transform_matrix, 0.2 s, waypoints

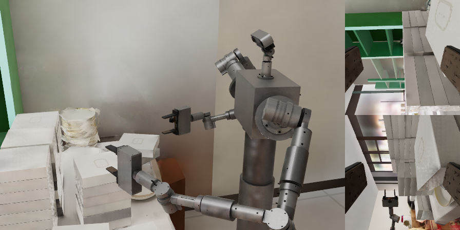R 416 -415 218, 85 53 1, 1 1 -100, 78. L 662 237 352, 59 -81 0, 2 1 -100, 78. Base. Camera 553 1540 990, -8 -94 -34, -100 9 0
right matrix: 0.531 0.006 0.848 0.416 -0.848 0.009 0.531 -0.415 -0.004 -1.000 0.009 0.218; gripper: 0.078
left matrix: -0.805 0.023 0.593 0.662 -0.593 0.014 -0.805 0.237 -0.027 -1.000 0.002 0.352; gripper: 0.078
base: 0.000 0.000 0.000

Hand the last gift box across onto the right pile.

right matrix: 0.531 0.006 0.847 0.416 -0.847 0.009 0.531 -0.415 -0.004 -1.000 0.010 0.218
left matrix: -0.793 0.006 0.610 0.646 -0.609 0.013 -0.793 0.241 -0.013 -1.000 -0.007 0.262
